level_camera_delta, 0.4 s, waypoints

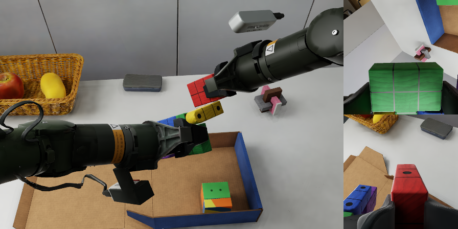R 73 384 413, -60 70 38, 72 29 63, 23. L 25 424 316, 80 45 40, -59 71 38, 71. Camera 652, 0 75 66, 100 0 0

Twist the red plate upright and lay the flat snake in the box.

R498502498502497498486 L500498505499497498484
